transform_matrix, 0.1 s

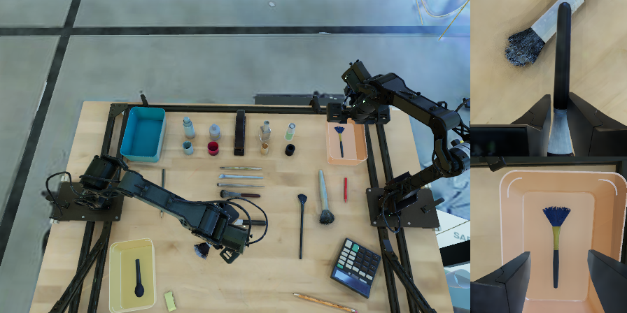R 258 -342 116, 16 -1 -99, -2 -100 0, 43. L -110 82 65, 9 -9 -99, -71 -71 0, 11. Camera -297 22 1046, 41 1 -91, 2 -100 0
right matrix: 0.987 -0.022 0.161 0.258 -0.021 -1.000 -0.006 -0.342 0.161 0.002 -0.987 0.116; gripper: 0.043
left matrix: 0.703 -0.705 0.090 -0.110 -0.700 -0.709 -0.086 0.082 0.124 -0.003 -0.992 0.065; gripper: 0.011

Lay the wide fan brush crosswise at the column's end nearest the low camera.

right matrix: 0.987 -0.022 0.161 0.258 -0.021 -1.000 -0.005 -0.342 0.161 0.001 -0.987 0.116
left matrix: 0.572 -0.817 0.069 -0.135 -0.810 -0.576 -0.109 0.062 0.129 0.006 -0.992 0.066; gripper: 0.000
